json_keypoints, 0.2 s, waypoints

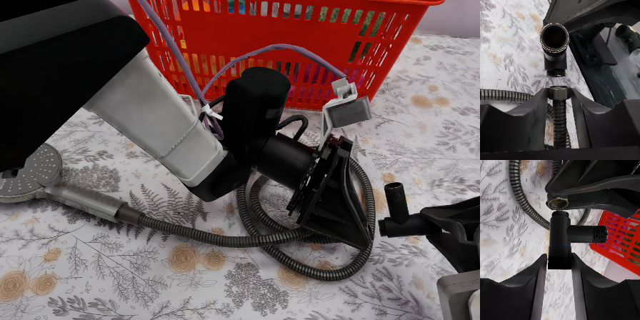R 194 -187 109, 40 66 -64, 59 35 73, 26. L 203 -119 71, -42 -91 -8, -78 31 55, 27. Camera -7 18 455, 62 4 -78, 9 -100 2
{"right": {"points": [146.6, -266.1, 184.9, 180.8, -194.6, 91.9, 207.5, -178.6, 125.2]}, "left": {"points": [253.5, -10.3, 80.4, 185.3, -111.8, 84.0, 221.5, -126.3, 58.4]}}

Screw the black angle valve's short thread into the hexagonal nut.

{"right": {"points": [144.8, -264.1, 186.7, 186.6, -189.7, 101.8, 198.3, -182.4, 116.3]}, "left": {"points": [253.4, -10.5, 81.0, 197.0, -116.8, 77.0, 212.6, -122.8, 66.0]}}
